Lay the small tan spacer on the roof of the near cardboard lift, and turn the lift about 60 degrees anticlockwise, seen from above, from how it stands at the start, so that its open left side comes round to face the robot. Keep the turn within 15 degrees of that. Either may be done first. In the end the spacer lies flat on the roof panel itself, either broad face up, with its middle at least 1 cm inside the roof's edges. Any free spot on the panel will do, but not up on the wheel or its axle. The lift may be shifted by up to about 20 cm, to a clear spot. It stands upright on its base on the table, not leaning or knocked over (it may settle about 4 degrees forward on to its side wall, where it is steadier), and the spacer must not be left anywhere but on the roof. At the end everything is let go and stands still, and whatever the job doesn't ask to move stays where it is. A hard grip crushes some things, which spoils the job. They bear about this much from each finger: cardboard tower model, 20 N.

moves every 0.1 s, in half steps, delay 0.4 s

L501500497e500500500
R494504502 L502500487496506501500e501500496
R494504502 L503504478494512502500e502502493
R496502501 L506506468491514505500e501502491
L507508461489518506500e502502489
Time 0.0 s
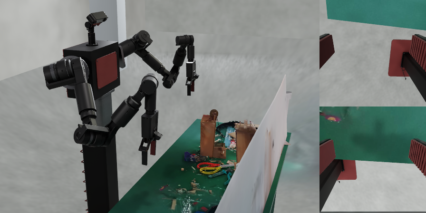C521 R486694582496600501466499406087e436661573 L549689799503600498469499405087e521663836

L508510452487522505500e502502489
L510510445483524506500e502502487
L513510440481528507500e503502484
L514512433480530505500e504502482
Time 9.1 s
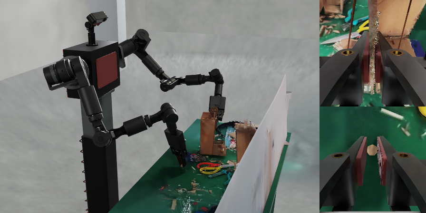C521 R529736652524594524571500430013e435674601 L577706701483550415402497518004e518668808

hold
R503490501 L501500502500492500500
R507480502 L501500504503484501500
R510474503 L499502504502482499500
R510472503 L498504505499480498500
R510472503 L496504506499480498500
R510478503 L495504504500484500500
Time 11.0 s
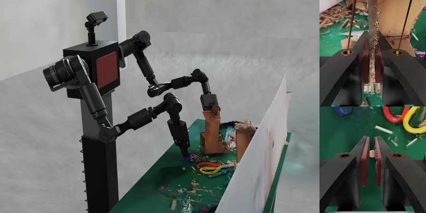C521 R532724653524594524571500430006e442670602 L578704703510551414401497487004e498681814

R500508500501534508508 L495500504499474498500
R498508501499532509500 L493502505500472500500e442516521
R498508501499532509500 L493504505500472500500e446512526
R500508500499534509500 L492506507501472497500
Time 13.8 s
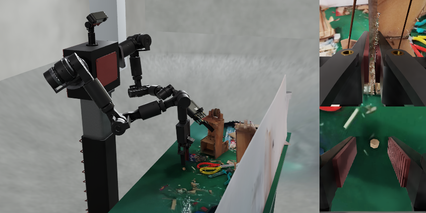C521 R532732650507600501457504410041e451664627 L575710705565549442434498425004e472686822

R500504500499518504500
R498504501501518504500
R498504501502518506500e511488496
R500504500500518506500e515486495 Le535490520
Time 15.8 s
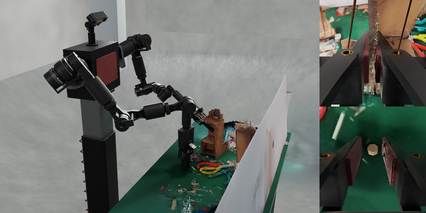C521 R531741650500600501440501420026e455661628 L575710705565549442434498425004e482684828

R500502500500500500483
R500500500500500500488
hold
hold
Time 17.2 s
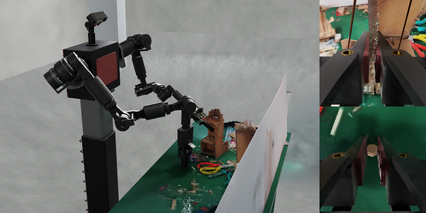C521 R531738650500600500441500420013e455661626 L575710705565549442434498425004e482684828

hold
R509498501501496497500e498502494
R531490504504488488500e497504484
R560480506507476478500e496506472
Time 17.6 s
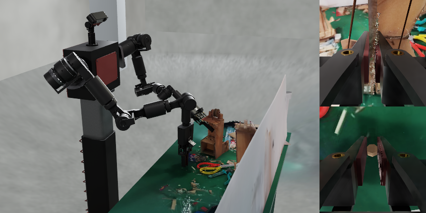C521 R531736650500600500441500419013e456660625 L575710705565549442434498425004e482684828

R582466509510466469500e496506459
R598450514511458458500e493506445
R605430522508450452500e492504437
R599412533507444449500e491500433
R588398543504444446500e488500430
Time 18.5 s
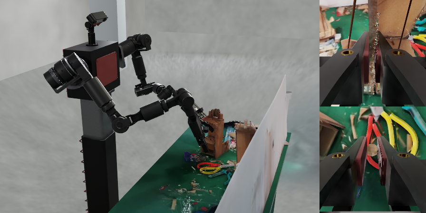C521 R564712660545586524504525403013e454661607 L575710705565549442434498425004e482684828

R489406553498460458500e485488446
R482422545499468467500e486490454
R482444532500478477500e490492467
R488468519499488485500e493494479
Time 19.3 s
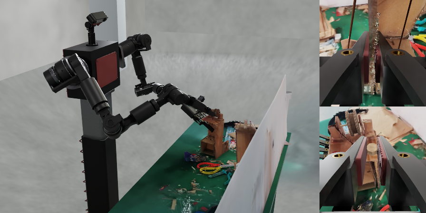C521 R567674681564553556565500424013e448658587 L575710705565549442434498425004e482684828

hold
R505508507
R507518514
R506522517
R506522517
R508522516 Le517494507
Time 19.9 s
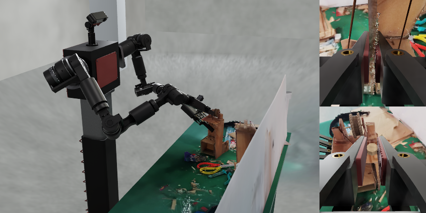C521 R567675681565552556566500425013e448658586 L575710705565549442434498425004e482684828

R509522518 Le520494510
R507522519499500503500
R507522519
R504512511
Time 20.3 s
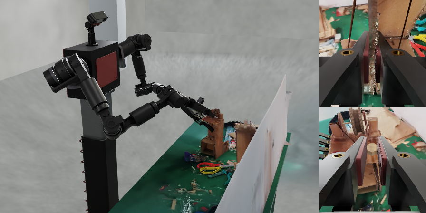C521 R568679684564552556566500425013e448659589 L575710705565549442434498425004e482684829

R506510511
R514514514
R511512513
R508508510 Le515496505
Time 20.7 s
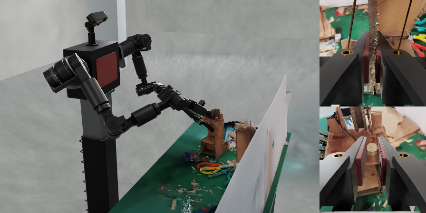C521 R570684687564553556566500424013e449660593 L575710705565549442434498425004e484683830

R508508510 Le515494505
R505508507
R503504503
R501502502500500500514 L500500500498498501521
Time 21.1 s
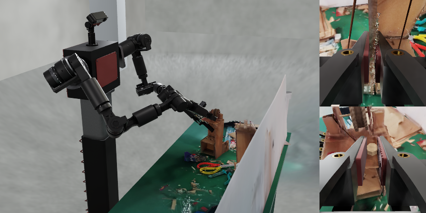C521 R572686689564553555566500424013e450661595 L575710705565549442434498425004e484683830

R500500500502500499514 L500500500498498501521
R500500500502500499511 L500500500500500500516
hold
hold
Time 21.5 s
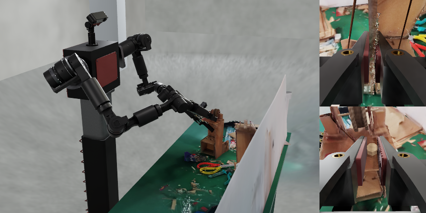C521 R573687690564553555566500424015e450661596 L575711705565549442434498424009e485683831

hold
hold
R497490497 L491494505
R496480495 L485486512
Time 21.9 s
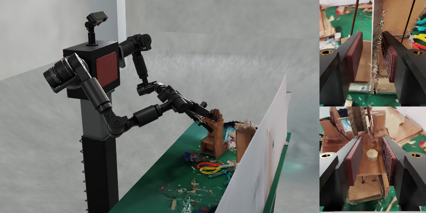C521 R573687691564553556566500425025e450661596 L575711705565549442435498424024e485683831

R496480495 L485486512
R495480491 L486488514
R492478490 L482486515
R494476489 L482484515
R494478489 L482484515
R495482491 L486488514
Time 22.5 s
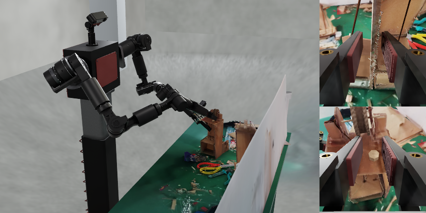C521 R571684690564553556566500425025e450660595 L572709708565550442435497424024e484683833

R493482492 L486488514
R492478490 L484484514
R492476490 L482484515
R492478488 L482484515
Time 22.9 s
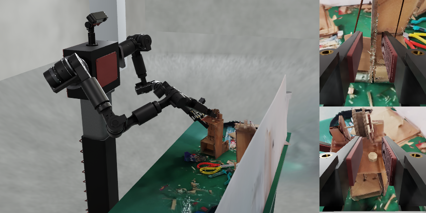C521 R570680688564553556566500425025e450659592 L569706710565550442435497424024e482683835

R494480489 L484486514
R498488494 L493492509
L499500503
hold
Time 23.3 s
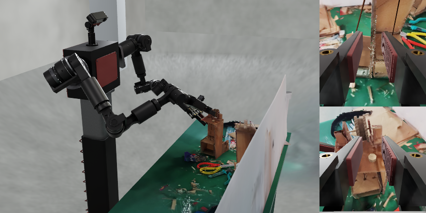C521 R568676686564553556566500425025e450658590 L566703713565550442435497424024e480682837

hold
hold
hold
hold
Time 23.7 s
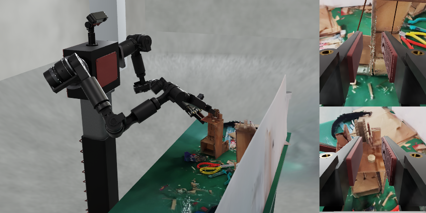C521 R568674685564553556566500425025e450657589 L564701715565550442435497424024e479682839

hold
hold
hold
hold
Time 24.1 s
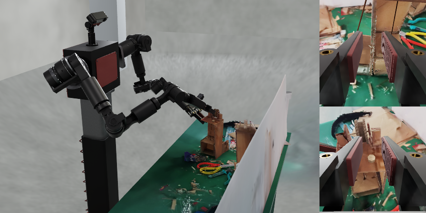C521 R568674685564553556566500425025e450657589 L564701715565550442435497424024e479682839

hold
hold
hold
hold
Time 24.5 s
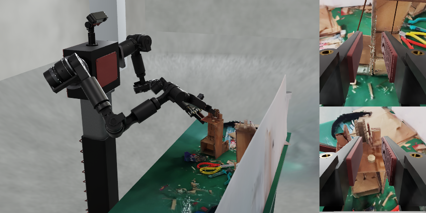C521 R568674685564553556566500425025e450657589 L564701715565550442435497424024e479682839

done
